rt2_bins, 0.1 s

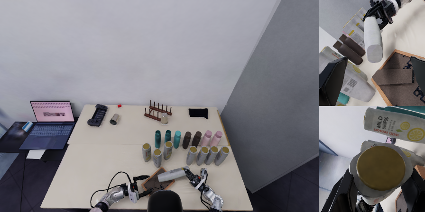R 283 -131 127, 71 69 17, 27 -4 -96, 43. L 217 75 124, 25 -97 -2, -70 -16 -70, 76. Camera -43 44 1009, 69 -4 -72, -4 -100 2

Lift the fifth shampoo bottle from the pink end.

0 127 128 127 131 130 129 209 128 128 128 128 128 128 20
